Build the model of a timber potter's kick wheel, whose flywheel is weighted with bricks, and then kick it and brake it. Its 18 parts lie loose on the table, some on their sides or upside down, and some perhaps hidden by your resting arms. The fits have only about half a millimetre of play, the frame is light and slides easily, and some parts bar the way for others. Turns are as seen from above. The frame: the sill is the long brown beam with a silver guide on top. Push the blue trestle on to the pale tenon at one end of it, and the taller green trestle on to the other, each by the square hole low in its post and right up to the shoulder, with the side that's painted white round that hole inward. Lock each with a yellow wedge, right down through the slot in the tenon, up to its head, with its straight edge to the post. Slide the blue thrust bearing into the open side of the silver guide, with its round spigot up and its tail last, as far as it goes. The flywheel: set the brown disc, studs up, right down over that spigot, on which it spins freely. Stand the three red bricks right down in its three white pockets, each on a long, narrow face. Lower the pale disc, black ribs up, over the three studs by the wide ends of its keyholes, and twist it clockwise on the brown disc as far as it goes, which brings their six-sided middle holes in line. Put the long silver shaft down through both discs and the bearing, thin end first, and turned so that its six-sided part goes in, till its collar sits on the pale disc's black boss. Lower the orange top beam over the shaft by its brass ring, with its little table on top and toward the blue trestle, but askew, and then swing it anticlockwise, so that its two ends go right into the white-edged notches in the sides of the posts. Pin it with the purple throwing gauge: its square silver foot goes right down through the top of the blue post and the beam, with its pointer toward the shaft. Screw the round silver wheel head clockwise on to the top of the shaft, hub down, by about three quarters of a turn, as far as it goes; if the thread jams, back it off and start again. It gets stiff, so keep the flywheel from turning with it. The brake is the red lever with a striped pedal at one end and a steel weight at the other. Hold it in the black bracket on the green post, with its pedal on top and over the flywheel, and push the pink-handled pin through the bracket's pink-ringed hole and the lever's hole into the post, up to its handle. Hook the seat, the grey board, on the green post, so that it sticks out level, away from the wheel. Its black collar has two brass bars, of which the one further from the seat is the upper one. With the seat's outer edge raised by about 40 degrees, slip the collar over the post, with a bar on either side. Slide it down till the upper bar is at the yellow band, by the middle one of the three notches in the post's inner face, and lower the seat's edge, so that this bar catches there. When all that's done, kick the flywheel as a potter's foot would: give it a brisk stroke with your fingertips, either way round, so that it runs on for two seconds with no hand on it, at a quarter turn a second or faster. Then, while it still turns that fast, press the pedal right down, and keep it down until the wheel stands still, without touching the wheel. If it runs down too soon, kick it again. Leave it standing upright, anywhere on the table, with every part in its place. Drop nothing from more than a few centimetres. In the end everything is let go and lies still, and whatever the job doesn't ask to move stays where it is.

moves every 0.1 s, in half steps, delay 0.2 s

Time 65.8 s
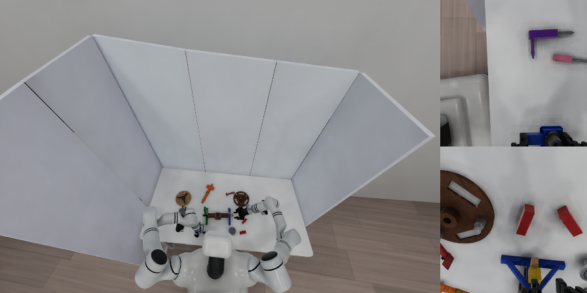C551 R518819344435576502509510401028e578746291 L453827322500600501516499599049e404727313

R498496466513486496500 L551476518500522500490
R493494459517484495500 L559478523499522501490
R493496462516486496500 L565480523500520500490
R492500455517482495500 L532490510500556500490
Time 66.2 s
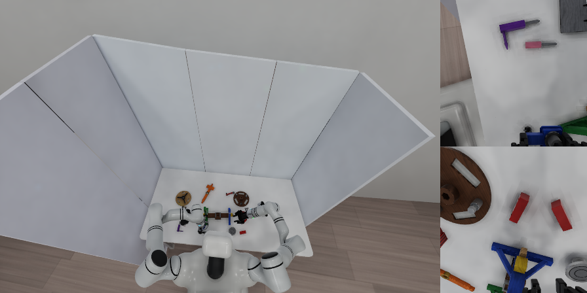C551 R516817336437578504522523405028e581748283 L464820327499600501534499594049e412726318

R487498446523478495500 L510496499500594500490
R482502445523476495500 L500498503500602503490e504494504
R485508450521478493500 L503496503501602501490e506496503
R482510462523478495500 L503500500500602500490
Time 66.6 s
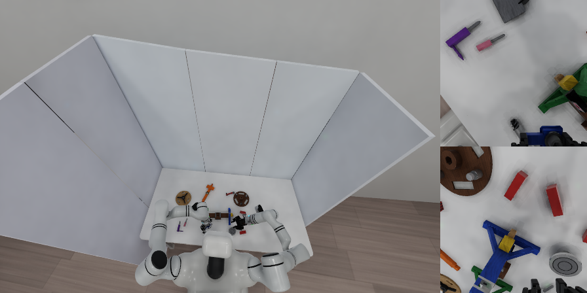C551 R513816327439579506536534413028e584749274 L468819328499600501575500567049e418723321

R481512469523476495500 L501498499499602501490
R487508484513486496500 L501498504500600500490
R494502497 L501498504500602500490e503492503
L500498503501602501490e501496501
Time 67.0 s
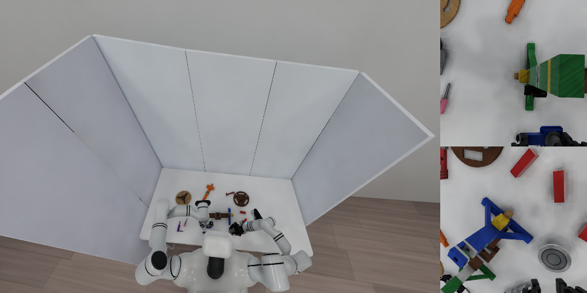C551 R510818319442581508552544427028e584750267 L468819328500600501598500483049e419720322

L501498501501602501490
L503498500499602501490
L503498503500602500490
L503498503500600500490
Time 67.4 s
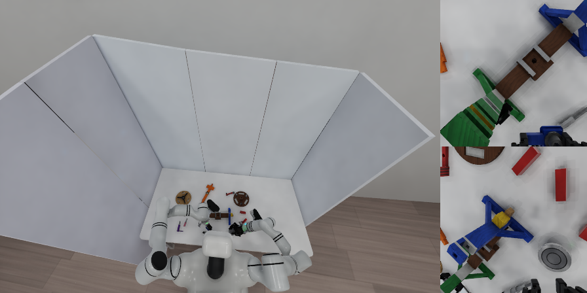C551 R510819319442581508552544427028e584750267 L468819328500600501556501417049e419718323

L501498501501602501490e499496501
L503496503501602501490e497500500
L500498500499602501490
L501500499499602501490
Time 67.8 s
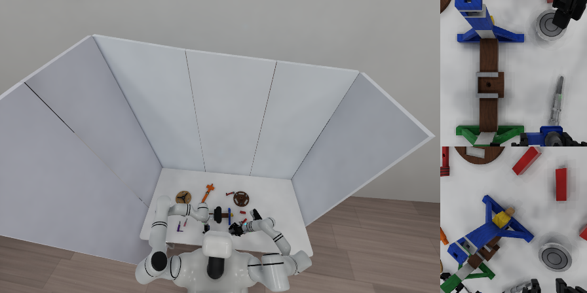C551 R510819320442581508552545427028e584750267 L468819329500600502480502402049e420715324

L500498503500600500490
L500498503500602500490
L501498501500602500490e496502499
L501498501500602500490e496508499
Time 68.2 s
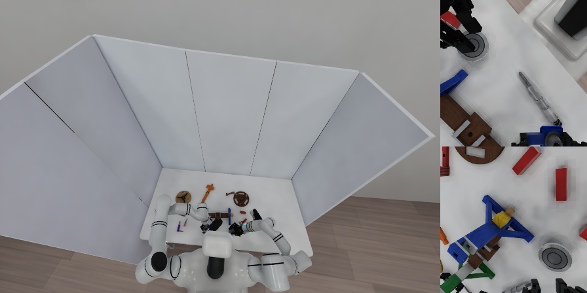C551 R510819320442581508552545427028e584750267 L468819328500600501416500446049e420713324

L500500500501600501490
L501500499500600503490
L503498500499602501490
L503498503500602500490e496506499
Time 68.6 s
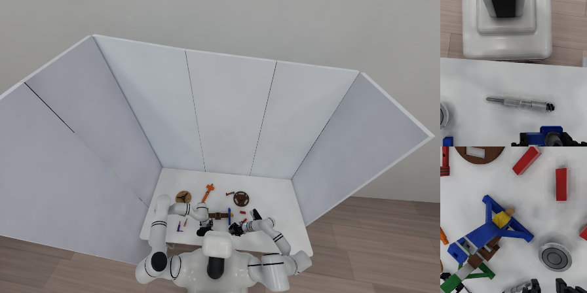C551 R510819320442581508552545427028e584750267 L468819328499600501403499522049e420713324

L501498504500600500490e493510496
L500500500499600501490
L501500499499602501490
L530496513500568500490
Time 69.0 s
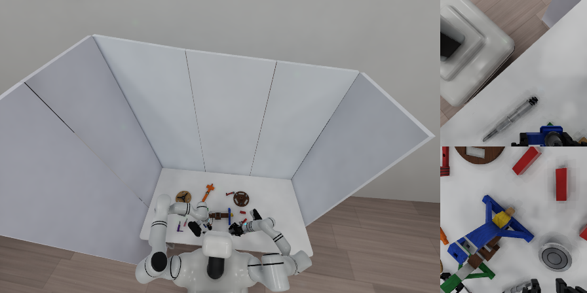C551 R510819320442581508552545427028e584750267 L468819328499600501448499585049e421713325

L556494526500530500490e548514501
L562494521501520499490e550518499
L551504512500520500490
L546508516499520501490
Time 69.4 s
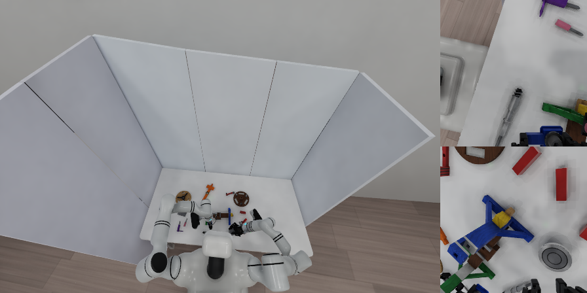C551 R510819320442581508552545427028e584750267 L475818332499600501480499598049e427713325

L542506515497518500490
L532504507499514499490
L520512506500508500490
L514516503500506500490
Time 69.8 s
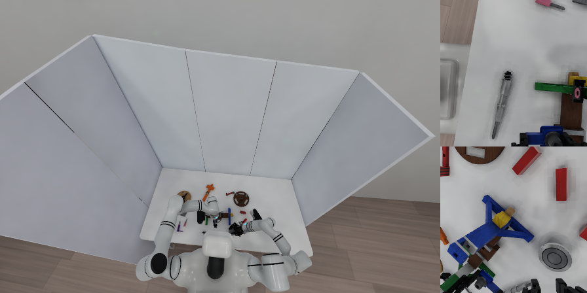C551 R510819320442581508552545427028e584750267 L483820336499600501495499600049e436715324

L513516502499504499490
L510514502499504499490
L508512503500504500490
L510512502
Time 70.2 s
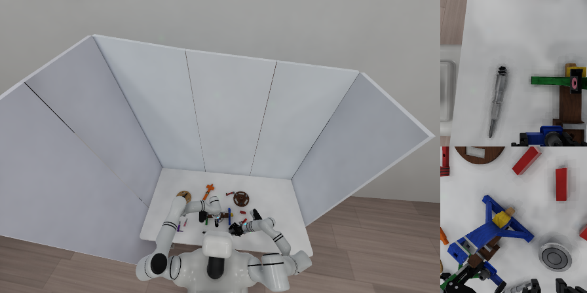C551 R510819320442581508552545427028e584750267 L485823337499600501498499600049e439717323

L510512502500504500490
L507508502
L506504500
hold
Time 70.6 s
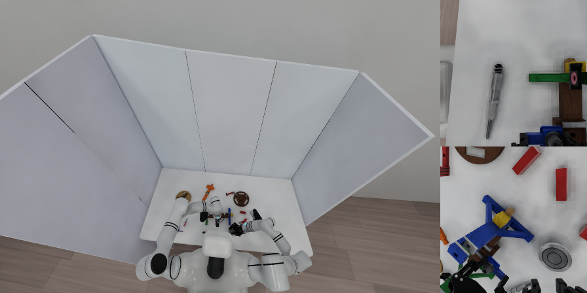C551 R510819320442581508552545427028e584750267 L487825337499600501501499600049e441719322

hold
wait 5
L500508500497500500490
L499514501
L500510500499498501490
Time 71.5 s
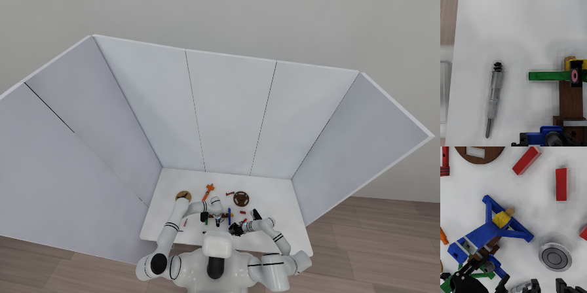C551 R510819320442581508552545427028e584750267 L487826337499600500501500600049e442719322

L500504503
L501500510
L501500513
L500500511
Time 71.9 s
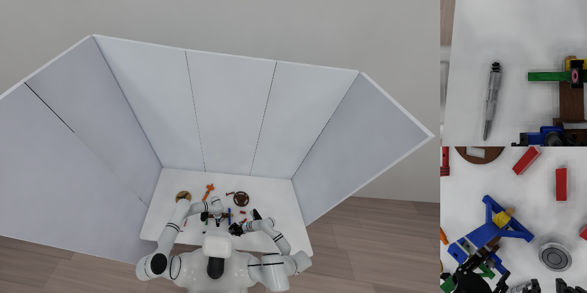C551 R510819320442581508552545427028e584750267 L487827339499600499501501600049e444721321

L500500506
hold
hold
hold
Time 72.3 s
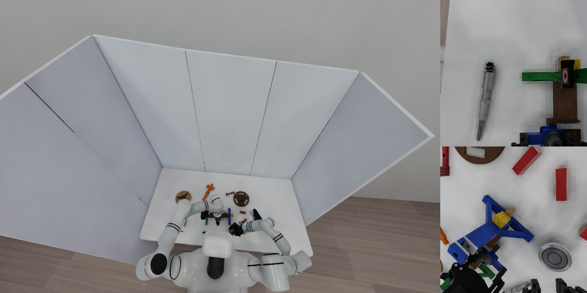C551 R510819320442581508552545427028e584750267 L487827340499600499501501600049e445721321

hold
L500500500500500500514
L500500500500500500509
L500500500500500500507
hold
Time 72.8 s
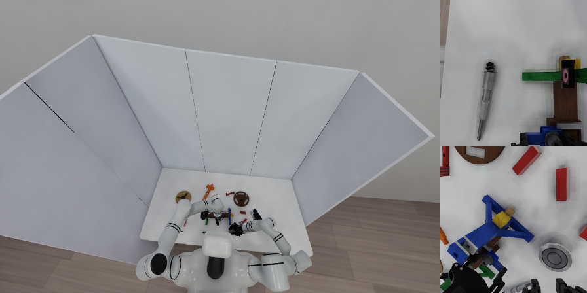C551 R510819320442581508552545427028e584750267 L487827340499600499501501600057e445721321

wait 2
L500472500
L500444500
L498458507
L496486507
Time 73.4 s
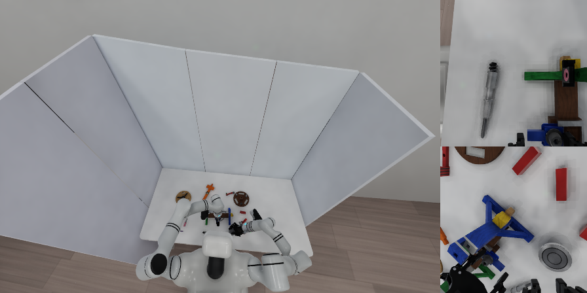C551 R510819320442581508552545427028e584750267 L487822339499600499501501600058e444719322

hold
hold
hold
L499510473499498499460
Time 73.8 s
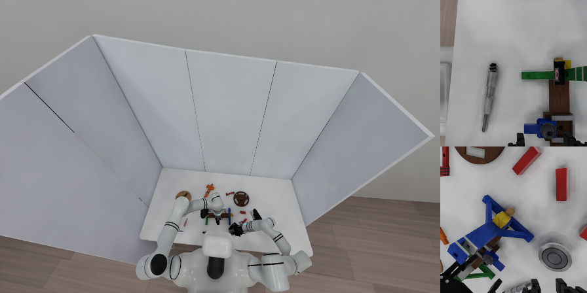C551 R510819320442581508552545427028e584750267 L487820340499600499501501600058e442717323

L498520443499500499460
L498518452499502499460
L496536476500502500474
L496560487500500500488
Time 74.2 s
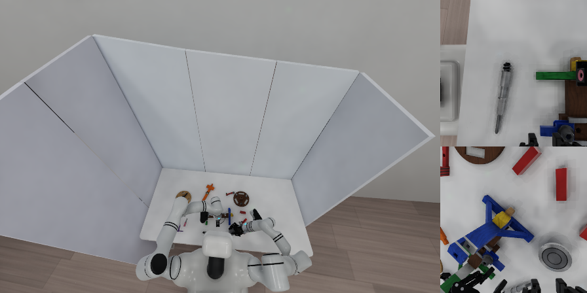C551 R510819320442581508552545427028e584750267 L487823332499600498501502600013e441719322

L500548483
L503518506
L502502528
L502500534
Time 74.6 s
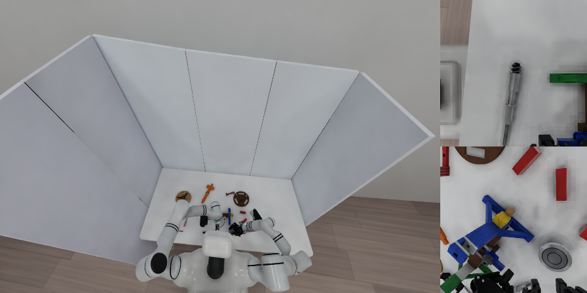C551 R510819320442581508552545427028e584750267 L486831331499600498501502600000e442723321

L502500531
L501500521
L503500511
L503500503
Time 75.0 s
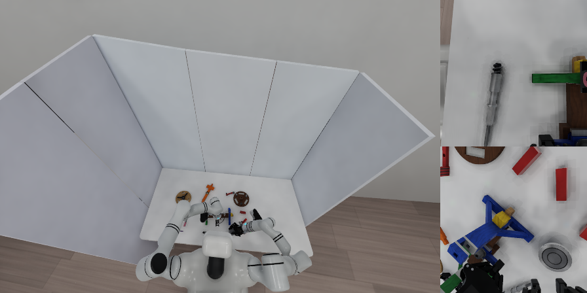C551 R510819320442581508552545427028e584750267 L486831338499600498501502600000e443723320

hold
L502470490
L502440482
L499456493
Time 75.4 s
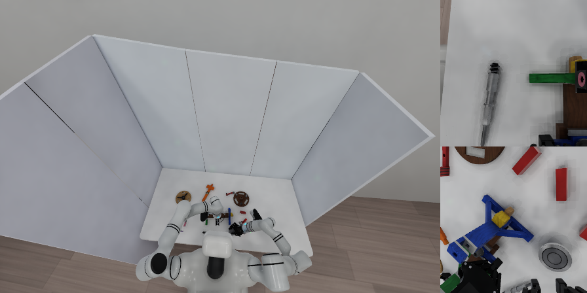C551 R510819320442581508552545427028e584750267 L487829337499600497500503600000e443722321

L499486504
hold
hold
R521484519509496492513
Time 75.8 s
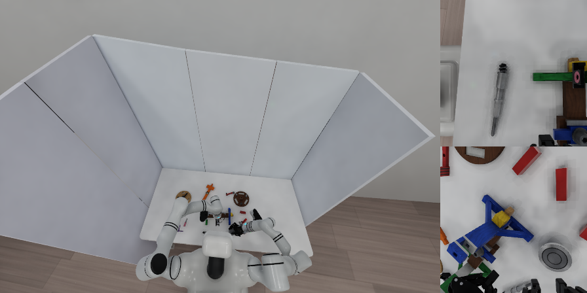C551 R510819320442581508552545427028e584750268 L487823336499600498501502600000e441718323

R541470536517490483513
R538478533516492485508
R533486537516492482500
R536484551519488476500
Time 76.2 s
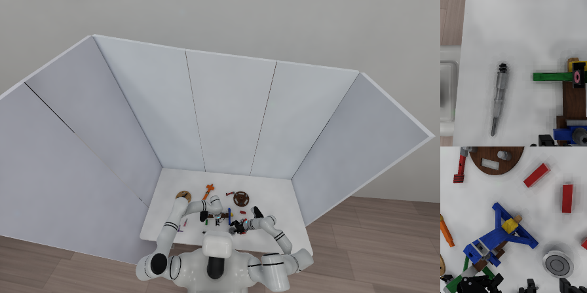C551 R514814325447584513558547433040e586748271 L487823336499600498501502600000e441718323

R524486538513490485500
R521492541510490485500
R526494556514488478500
R522490554514490480500
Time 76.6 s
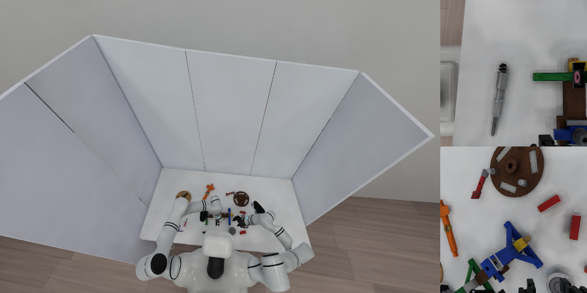C551 R520813332457589517568544441040e587745277 L487823336499600498501502600000e441718323

R519496551510492482500
R523500564512490478500
R518496561512490480500
R516500560510490479500
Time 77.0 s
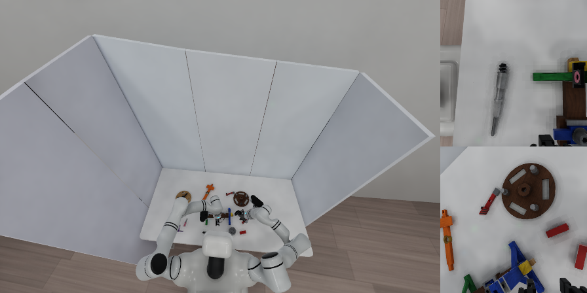C551 R524812345469592524578539450040e585742287 L487823336499600498501502600000e441718323

R519506565509488475500
R511502560507488479500
R506506558507488479500
R512512564507488473500
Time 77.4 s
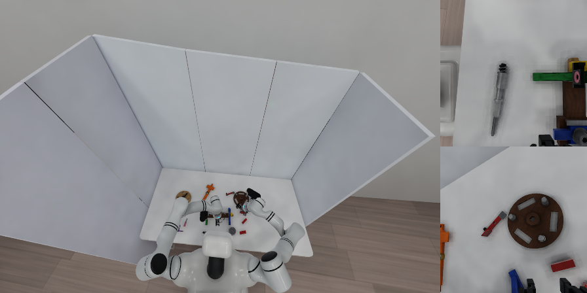C551 R528812357482594527586529458040e580738298 L487823336499600498501502600000e441718323

R506508552507490479500
R502510548506490480500
R509520544503490477500
R504514541503490480500
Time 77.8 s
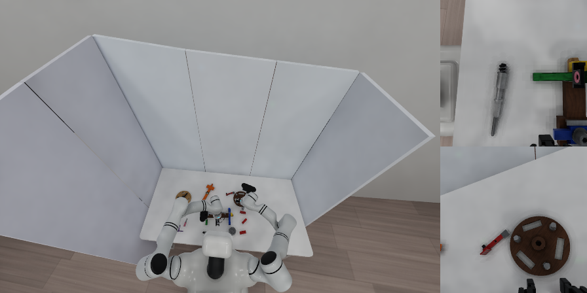C551 R530815367494595530592517465040e574735306 L487823336499600498501502600000e441718323

R500516528503492486500
R500518523503494492500
R501518516500496494500
R503514514
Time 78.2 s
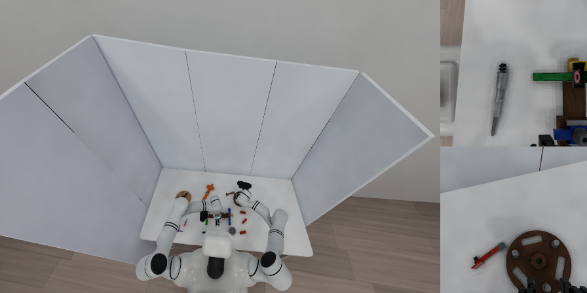C551 R532820374504595532595505471040e566734311 L487823336499600498501502600000e441718323

R500512511501498496500
R500510508
R498510510499498496500
R503510511
